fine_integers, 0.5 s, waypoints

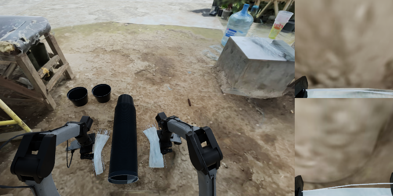R 355 -154 14, 0 7 -100, -99 -11 0, 98. L 320 267 14, 0 -9 -100, 98 17 -1, 97. Camera -73 -35 861, 70 -2 -71, -1 -100 3
35498,-15439,1372,-23071,20585,737,9781,32005,26690,1421,19825,23603,-984,9737

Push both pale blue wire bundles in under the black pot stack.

35085,-9445,1631,-23243,20028,1409,9820,32841,22055,1664,20113,23042,-1343,9774
